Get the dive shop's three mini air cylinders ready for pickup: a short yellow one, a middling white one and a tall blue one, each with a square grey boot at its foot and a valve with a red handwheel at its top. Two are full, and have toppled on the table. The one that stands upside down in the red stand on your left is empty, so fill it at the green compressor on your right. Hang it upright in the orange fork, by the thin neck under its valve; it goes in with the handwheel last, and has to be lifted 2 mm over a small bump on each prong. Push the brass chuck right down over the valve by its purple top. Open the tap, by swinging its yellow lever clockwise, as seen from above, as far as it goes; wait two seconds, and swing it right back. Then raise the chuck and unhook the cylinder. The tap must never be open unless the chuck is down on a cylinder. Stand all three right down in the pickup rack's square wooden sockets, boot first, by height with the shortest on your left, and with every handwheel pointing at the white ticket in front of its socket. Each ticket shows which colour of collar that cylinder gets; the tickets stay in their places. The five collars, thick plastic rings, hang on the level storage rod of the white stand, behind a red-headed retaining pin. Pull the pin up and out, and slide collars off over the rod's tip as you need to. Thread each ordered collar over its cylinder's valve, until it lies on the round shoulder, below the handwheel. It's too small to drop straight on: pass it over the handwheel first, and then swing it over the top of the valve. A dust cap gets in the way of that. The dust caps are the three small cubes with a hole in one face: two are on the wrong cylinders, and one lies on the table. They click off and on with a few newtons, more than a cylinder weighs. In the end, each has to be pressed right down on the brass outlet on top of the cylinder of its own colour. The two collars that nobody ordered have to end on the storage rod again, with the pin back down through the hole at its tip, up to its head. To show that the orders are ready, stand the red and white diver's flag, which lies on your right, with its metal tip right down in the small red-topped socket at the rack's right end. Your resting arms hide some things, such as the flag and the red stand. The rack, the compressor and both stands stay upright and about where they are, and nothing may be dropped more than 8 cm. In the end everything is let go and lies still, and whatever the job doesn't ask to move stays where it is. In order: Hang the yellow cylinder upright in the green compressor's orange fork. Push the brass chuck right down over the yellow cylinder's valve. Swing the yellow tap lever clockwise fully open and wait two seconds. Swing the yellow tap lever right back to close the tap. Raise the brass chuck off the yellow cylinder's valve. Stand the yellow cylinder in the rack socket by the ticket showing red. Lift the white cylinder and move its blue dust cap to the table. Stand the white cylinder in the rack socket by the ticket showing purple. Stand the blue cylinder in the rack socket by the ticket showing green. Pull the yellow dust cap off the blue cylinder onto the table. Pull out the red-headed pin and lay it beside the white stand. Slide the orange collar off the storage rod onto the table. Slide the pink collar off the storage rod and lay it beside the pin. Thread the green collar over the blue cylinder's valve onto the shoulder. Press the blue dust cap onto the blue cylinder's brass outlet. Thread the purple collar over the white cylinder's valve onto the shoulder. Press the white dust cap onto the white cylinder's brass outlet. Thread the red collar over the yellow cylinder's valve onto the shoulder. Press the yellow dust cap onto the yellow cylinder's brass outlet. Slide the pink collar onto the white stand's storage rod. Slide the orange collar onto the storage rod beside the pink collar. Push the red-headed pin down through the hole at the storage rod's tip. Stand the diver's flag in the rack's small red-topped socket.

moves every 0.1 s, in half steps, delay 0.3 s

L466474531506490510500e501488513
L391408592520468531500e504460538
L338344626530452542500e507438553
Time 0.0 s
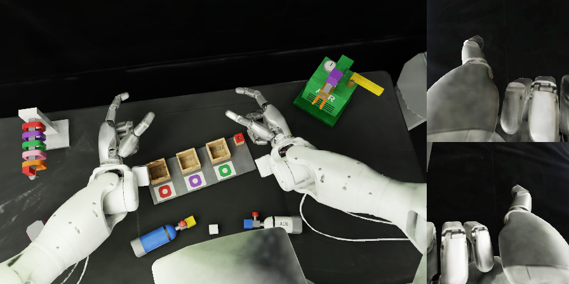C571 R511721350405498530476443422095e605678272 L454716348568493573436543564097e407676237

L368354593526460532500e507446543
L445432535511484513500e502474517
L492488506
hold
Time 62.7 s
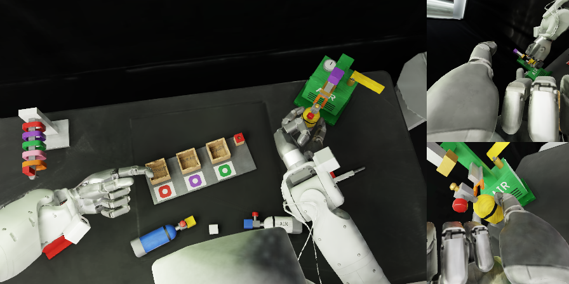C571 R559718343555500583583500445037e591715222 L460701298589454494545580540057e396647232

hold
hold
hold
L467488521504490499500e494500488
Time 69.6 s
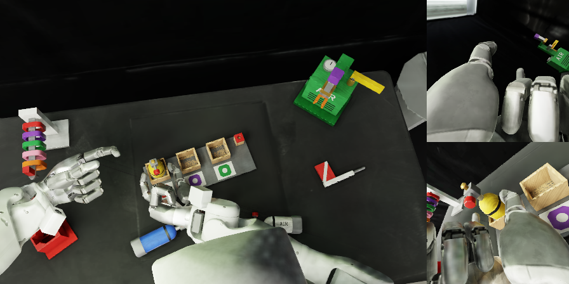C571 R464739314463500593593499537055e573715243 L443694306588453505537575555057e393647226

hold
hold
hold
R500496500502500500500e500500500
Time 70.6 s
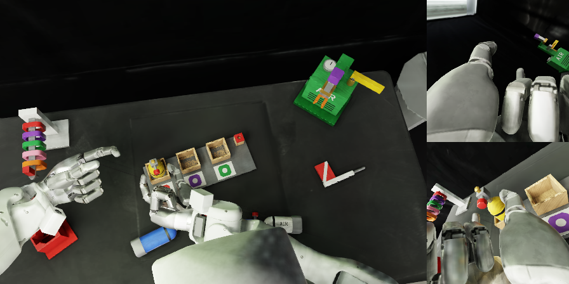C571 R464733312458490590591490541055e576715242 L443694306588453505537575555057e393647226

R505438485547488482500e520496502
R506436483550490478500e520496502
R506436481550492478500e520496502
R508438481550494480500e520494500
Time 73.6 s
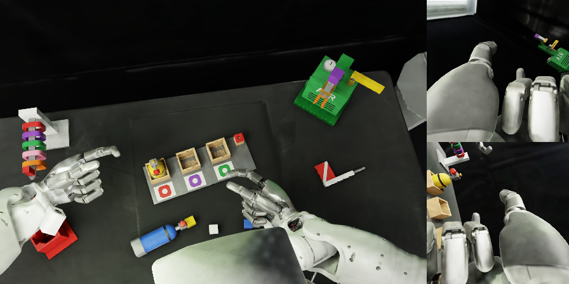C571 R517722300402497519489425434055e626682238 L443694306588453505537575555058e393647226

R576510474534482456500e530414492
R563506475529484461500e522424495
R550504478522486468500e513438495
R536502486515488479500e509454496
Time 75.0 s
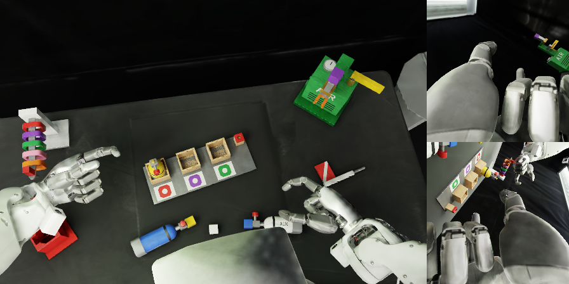C571 R541725291409541507478466409055e636655235 L443694306588453505537575555058e393647226

R545558483523482470500e500500498
R548560478524480468500e500500498
R547558474522480468500e500498498
R545552475519482471500e500498500
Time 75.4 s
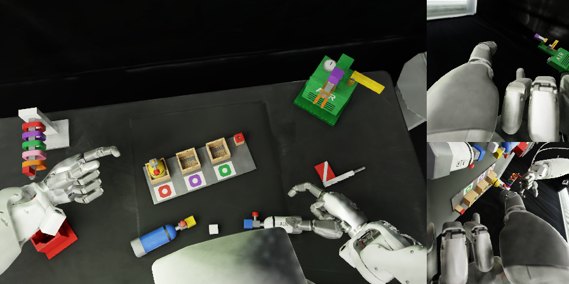C571 R549736288417556505483483403055e637655235 L443694306588453505537575555058e393647226

R536540477513484480500e500498500
R522522486507490489500e500498500
R507508495503496495500e500500500
hold
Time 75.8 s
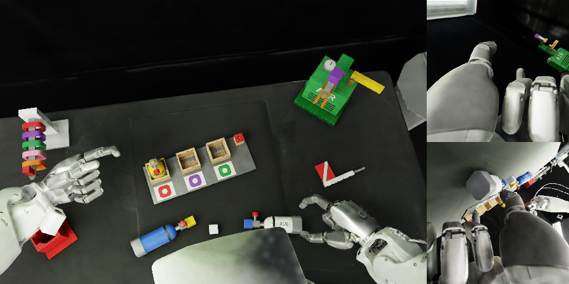C571 R558747283430571503495499400055e637655235 L443694306588453505537575555058e393647226

hold
hold
hold
R494506501
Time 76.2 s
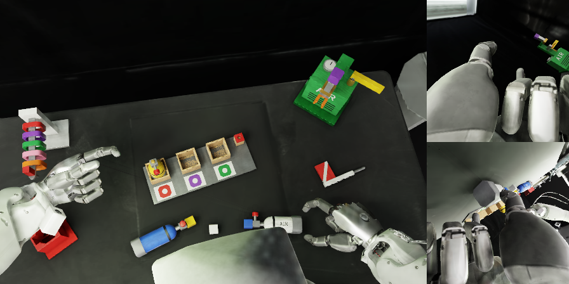C571 R559748282432573502497500400055e637655235 L443694306588453505537575555058e393647226

R485514501
R484518500
R484518498500502498500
R484518498
R484516500
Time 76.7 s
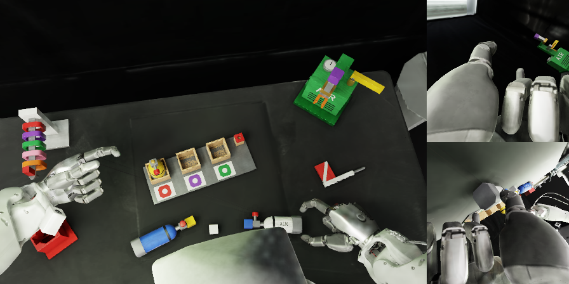C571 R556751282432573503496500400055e636658235 L443694306588453505537575555058e393647226

R492510500
R494506499
R492508498
R496506499500500500460
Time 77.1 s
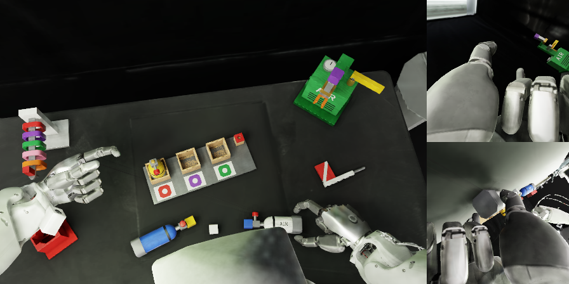C571 R554753282432573503496501400055e635662235 L443694306588453505537575555058e393647226

R500502500500500500460
R500500500500500500463
R500500500500500500463
R500500500500500500463
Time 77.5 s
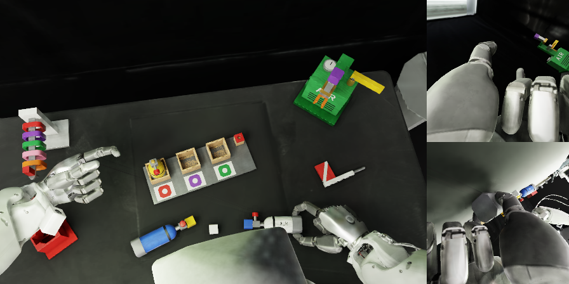C571 R553754282432573503496501400040e635663235 L443694306588453505537575555058e393647226

R500492500
R500482500
R500478502
R500480502
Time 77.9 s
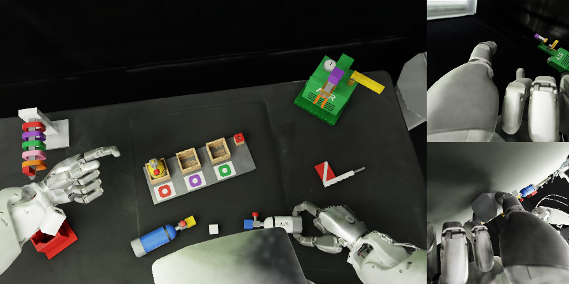C571 R553754282432573503496501400040e635662235 L443694306588453505537575555058e393647226

R500480500
R500478500
R500478502
R500480502
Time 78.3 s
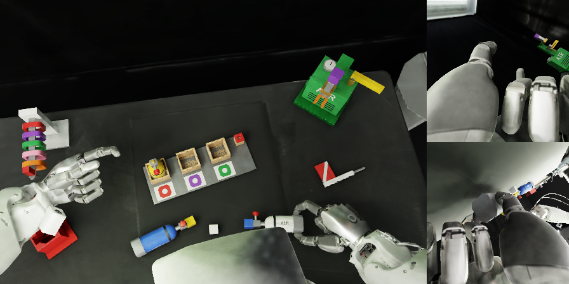C571 R553749282432573503496501400040e636659235 L443694306588453505537575555058e393647226

R500488500
hold
hold
hold
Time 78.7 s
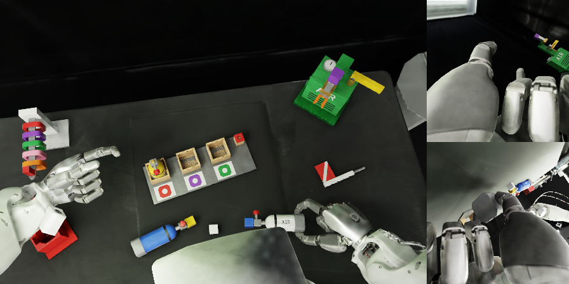C571 R553746282432573503496501400040e636656235 L443694306588453505537575555058e393647226

R487494511499502506490e498510502
R452478540498510518490e493536505
R412452572494518536490e486566509
R387424593489522549490e475588511
R381400602487522559490e464598512
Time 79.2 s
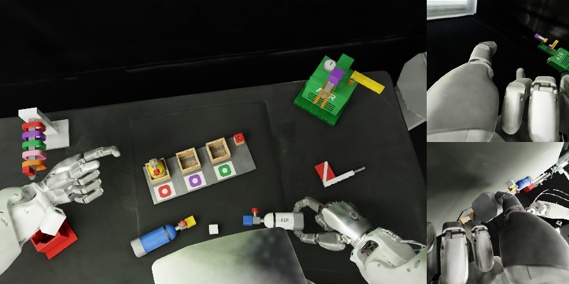C571 R548743286428569505492499400040e635661236 L443694306588453505537575555058e393647226

R392386599486522564490e454598512
R413382585486518560490e453588510
R440400564487512550490e457568507
R467438538491506531490e472540504
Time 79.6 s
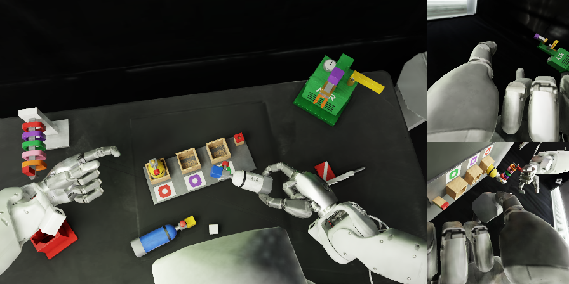C571 R524723307407535514479483404040e629677238 L443694306588453505537575555058e393647226

R489474514497502512490e489514502
R498496502
hold
hold
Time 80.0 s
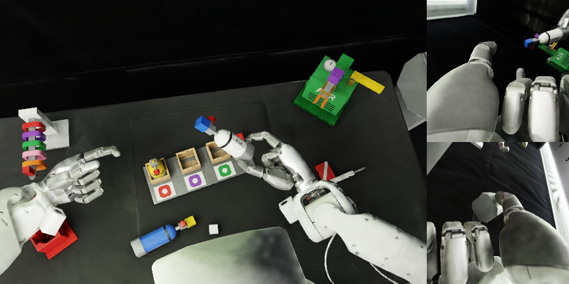C571 R516709316403513518479471407040e623688239 L443694306588453505537575555058e393647226

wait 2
L505502503501500504500e502500502
L526504514508504512500e506502512
L552506524518510522500e511506525
L570508534526512530500e515510534
L583504543535512537500e520512539
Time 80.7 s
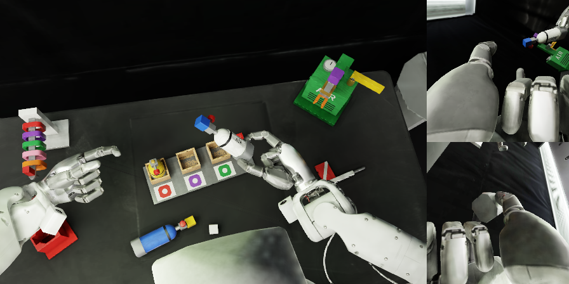C571 R516709316402513518479471407040e623688239 L446694308590456503535575556058e394647228

L590498547543512536500e523514542
L591490549550510534500e525518543
L589484549551508528500e526520541
L582476547550506522500e527520537
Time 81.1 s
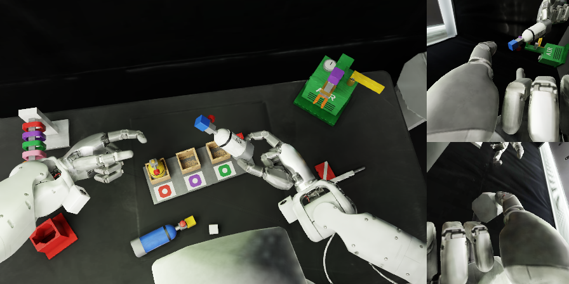C571 R516709316402513518479471407040e623688239 L462695316598483487521566572058e398649235

L569472538546502516500e522518530
L551474528537500510500e518514520
L529484517521502507500e511508513
L511494507508502502500e505504505
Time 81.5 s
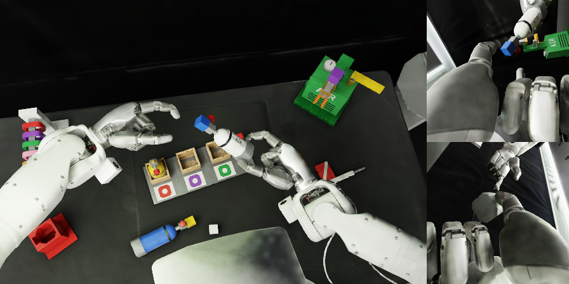C571 R516709316402513518479471407040e623688239 L479690326598507481515538591058e403653242

hold
hold
hold
hold
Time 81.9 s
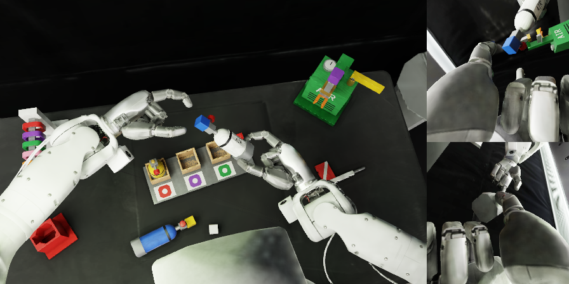C571 R516709316402513518479471407040e623688239 L483688328598511481515529594058e404654244

L511502498500500500492
L521502497500500500492
L526502496498502498490
L524502495498502498494
L515502497
L513502499e501518496
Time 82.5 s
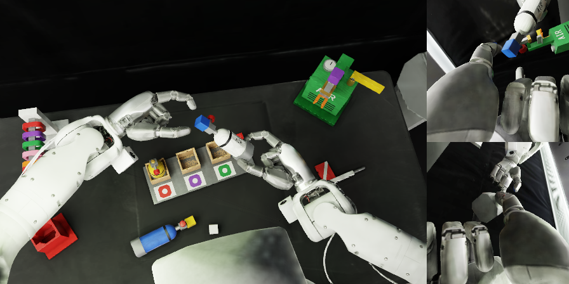C571 R516709316402513518479471407040e623688239 L486689328598511481515530594047e405655245

L517502498e501522496
L513502497
L511500498
L513502499
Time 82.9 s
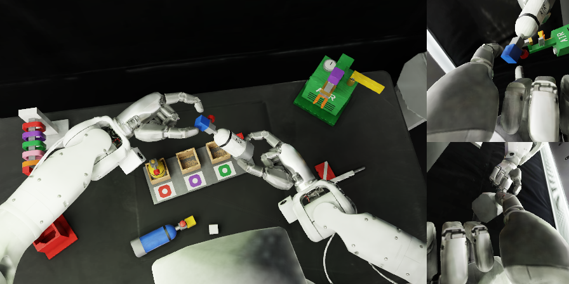C571 R516709316402513518479471407040e623688239 L490689327597510480516530594044e406657245

L508502500500500500460
L502500500500500500460
L500500500500500500484
L500500500500500500484
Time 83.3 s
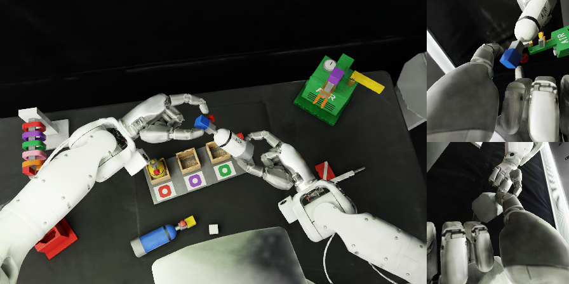C571 R516709316403513518479471407040e623688239 L492689327597510480516530594019e406658246

L500500500500500500484
L493494503
L486488507
L481486510
L479484510e495506493
L484486507e495508493
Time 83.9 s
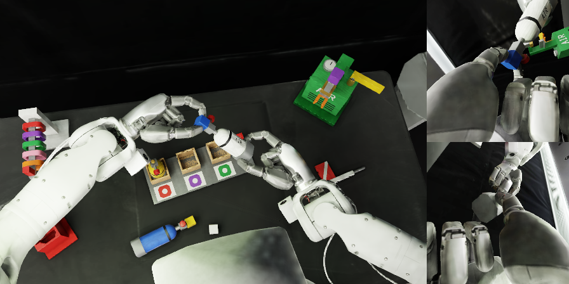C571 R516709316402512518479472406040e623688239 L491688328597510480516530594019e406658245

L484488507
L491492502
L496498501
hold
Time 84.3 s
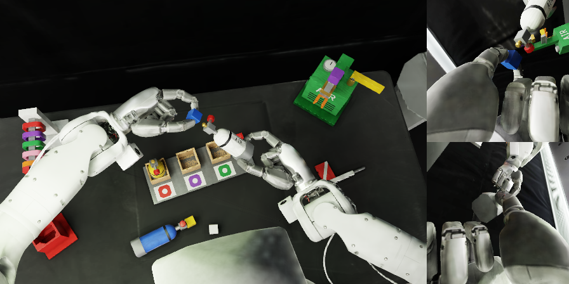C571 R516709316402512518479472406040e623688239 L487685329597510480516530594019e405658244

hold
hold
hold
R542516542497512493490e507488504
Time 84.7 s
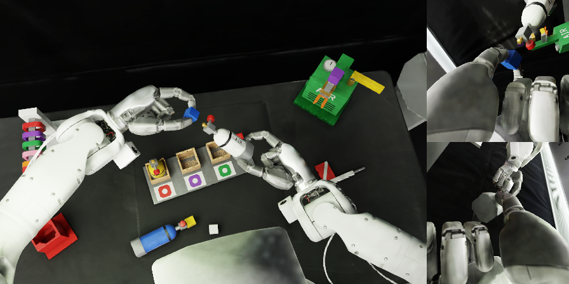C571 R518710318403514520477471407040e624686239 L487685329597510480516530594019e405658244

R626538614490536481490e519468506
R647532623490542479490e521464505
R575510558498520491490e510482502
R514500511
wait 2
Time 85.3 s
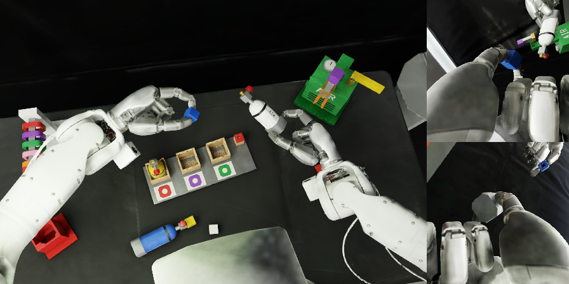C571 R538715335411524538456470415040e626683240 L487685329597510480516530594019e405658244

hold
L511514496501500504490e503500503
L534550487504504517490e511498513
L559596476509508535490e523496526
L572630461516512549490e533492536
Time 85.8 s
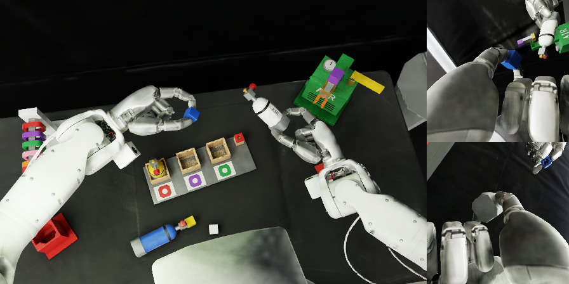C571 R538715335410524537457470415040e626683240 L488686329597512480516529594019e406657246

L574648445525518555490e540488542
L564650432532526556490e547486545
L549642427537532553490e550484544
L531624425541534546490e550482540
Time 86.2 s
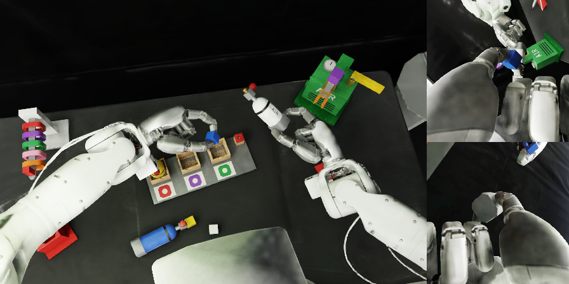C571 R538715335410524537457470415040e626683240 L501712321586546475515523596019e412656251

L516600428541536536490e546482533
L506576438535534528490e541484528
L500552453525528518490e532486520
L498528471514518509490e520492513
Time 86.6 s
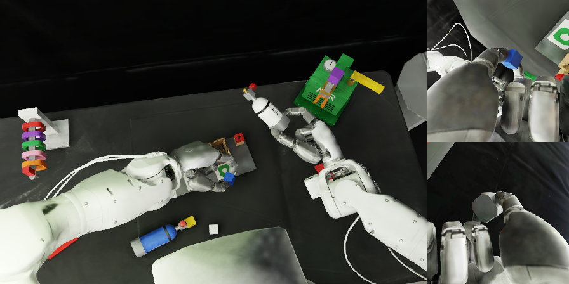C571 R538715335410524537457470415040e626683240 L509740305557579476535502594019e421653259

L500510490505506503490e507496504
hold
hold
hold
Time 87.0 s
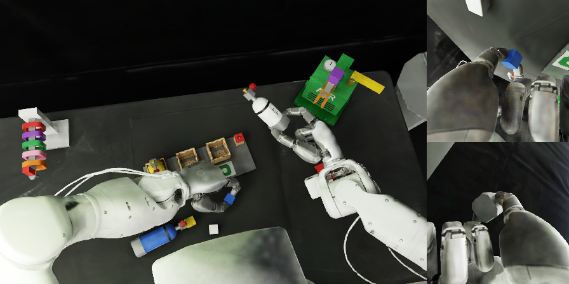C571 R538715335410524537457470415040e626683240 L509747298547586479548495588019e426651263

hold
L500508500
L500518500
L500522500
L500522500
L500512500
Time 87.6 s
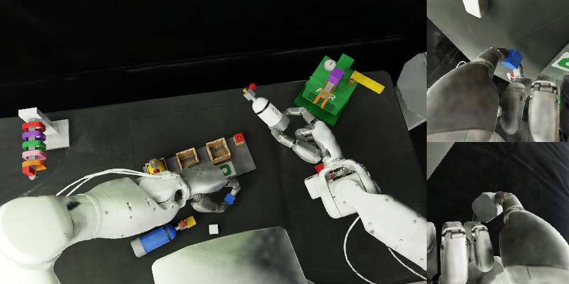C571 R538715335410524537457470415040e626683240 L508749298547586479547495588019e427652263

L500510500
L500516500
L500510498
L500506498
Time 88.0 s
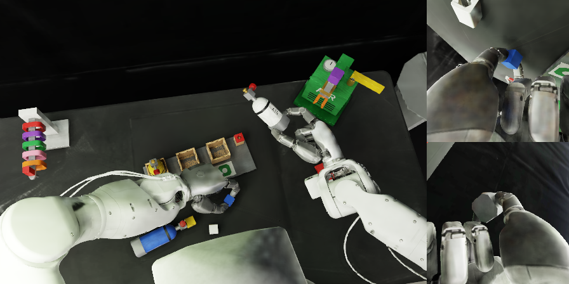C571 R538715335410524537457470415040e626683240 L508752299547586479547495588019e428655263

L500508500
L500506500500502500525
L500500500500502500525
L500500498500500500519
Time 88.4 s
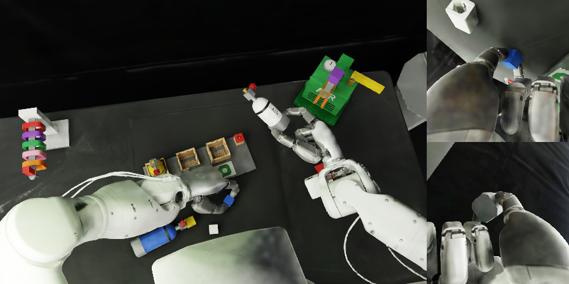C571 R538715335410524537457470415040e626683240 L508754298547586479547495588019e429656263

hold
hold
hold
hold
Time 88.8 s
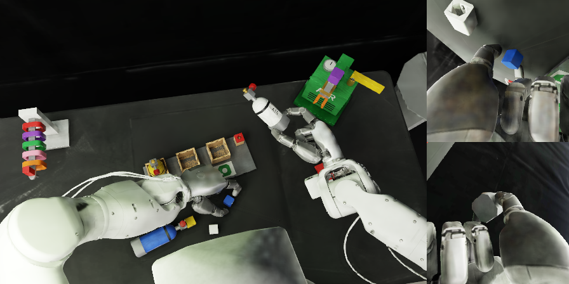C571 R538715335410524537457470415040e626683240 L508754298547586479548495588039e429656263

L495492503
L491482504
L488478506
L488480506
L490480506
L491480504
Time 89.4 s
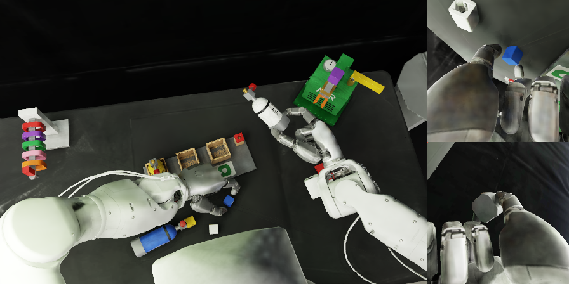C571 R538715335410524537457470415040e626683240 L507751299547586479548495588039e427654263

L493488503
L498496502
hold
hold
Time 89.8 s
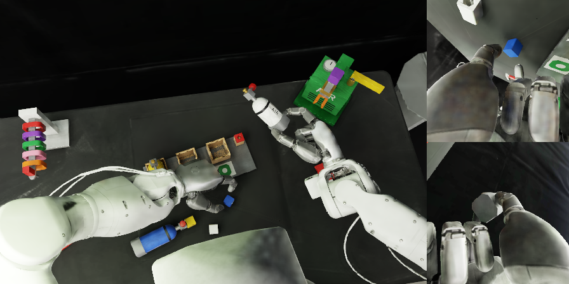C571 R538715335410524537457470415040e626683240 L505748300547586479548495588039e426652262

L501492504494494499500e497498497
L505474513480480498500e483494492
L508450520466466496500e471490483
L509430516454462494500e464486478
L509420504452466493500e463484475
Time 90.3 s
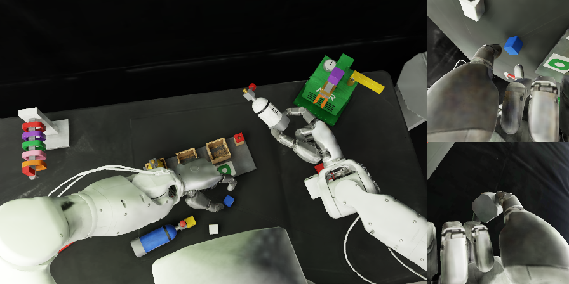C571 R538715335410524537457470415040e626683240 L506745301549584476541501591039e423651261

L508426494459478493500e468488478
L504450493475490494500e479492485
L500480498490496498500e491496494
hold
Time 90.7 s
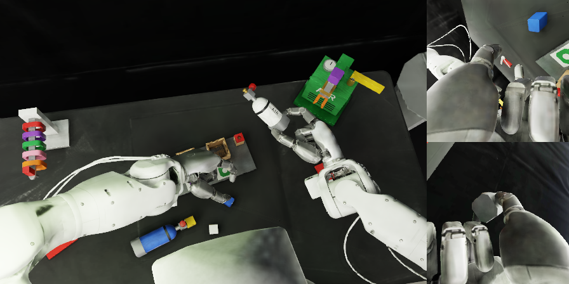C571 R538715335410524537457470415040e626683240 L508729302560570462520533592039e417648257

hold
hold
hold
L491498502496496499500e493502494
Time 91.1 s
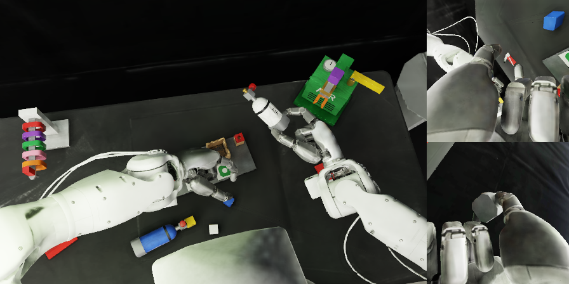C571 R538715335410524537457470415040e626683240 L508727302561569461519535592039e414648255

L465494502480484500500e476504480
L431490499461470499500e454504459
L406480491448464496500e439506441
L397466477441464491500e435506426
L398452463442468485500e437506416
L403442456447476482500e444504414
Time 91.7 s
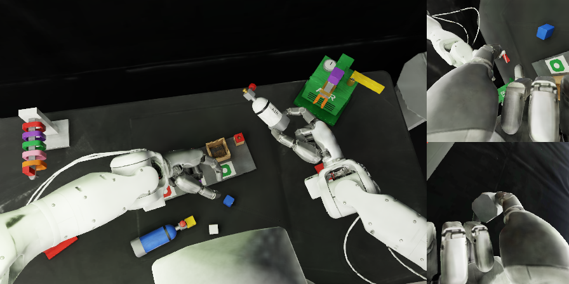C571 R538715335410524537457470415040e626683240 L495725301570557456503559581039e407649247

L418440455457484480500e456504420
L437446461469490481500e469502436
L461466475482496488500e482500461
L486488491495498495500e493500484
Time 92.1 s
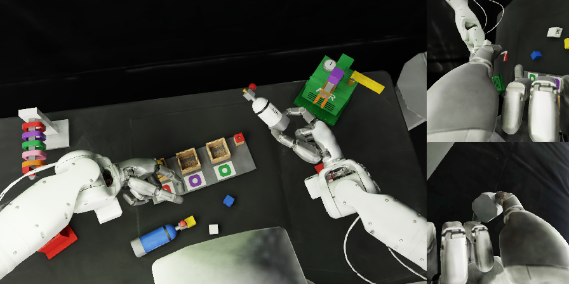C571 R538715335410524537457470415040e626683240 L474712291584526453502587550039e396650231

hold
hold
hold
hold
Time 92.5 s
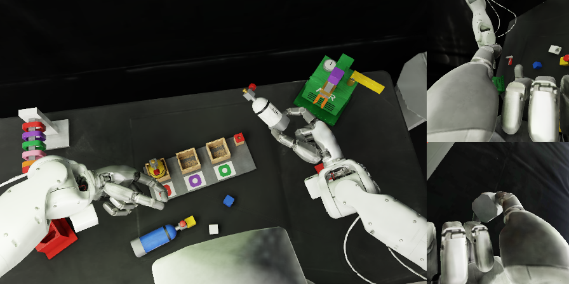C571 R538715335410524537457470415040e626683240 L470709289586520453505589546039e393650226

R487492495502496498490e499500504
R451470483511480496490e495502513
R408444461524458493490e488504524
R377426435535440491490e484504535
R363424408542430485490e477502546
R366430384550424478490e474498552
